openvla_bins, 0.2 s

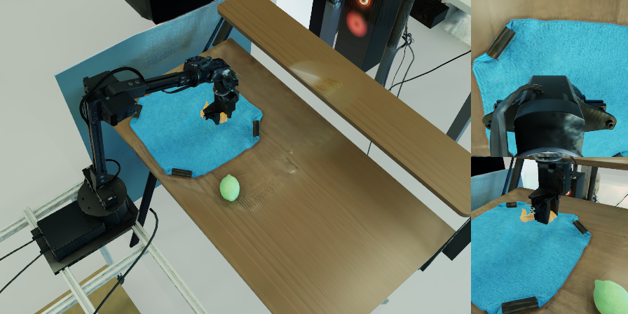R -33 -98 1171, -1 56 83, -78 52 -36, 28. Camera 980, 0 -56 -83

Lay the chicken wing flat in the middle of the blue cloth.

108 126 138 128 138 142 51
